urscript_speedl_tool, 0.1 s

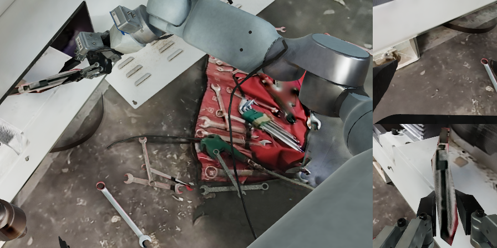R -273 888 541, -82 52 -23, -39 -21 90, 23. L -304 954 175, -40 57 72, 87 -2 49, 101. Camera 1202, 0 90 43, 100 0 0

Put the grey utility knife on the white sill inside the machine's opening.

speedl(in_tool([0.003, 0.012, 0.035, 0.00, 0.00, 0.00]), a=5) # right
rq_move(254) # right
speedl(in_tool([0.000, 0.000, 0.000, 0.00, 0.00, 0.00]), a=5) # left
rq_move(0) # left
